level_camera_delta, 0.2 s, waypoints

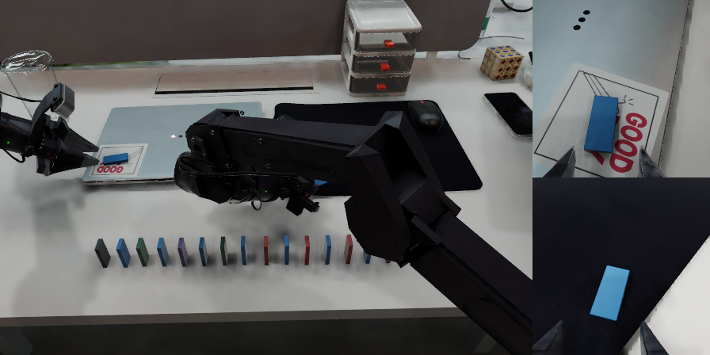R 48 486 521, 63 52 57, 67 -2 -74, 46. L -325 466 579, 76 59 27, 35 -2 -94, 40. Camera 520, -2 68 74, 100 3 0

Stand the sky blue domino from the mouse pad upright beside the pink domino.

R510507508501499498501 L508506505502500498501
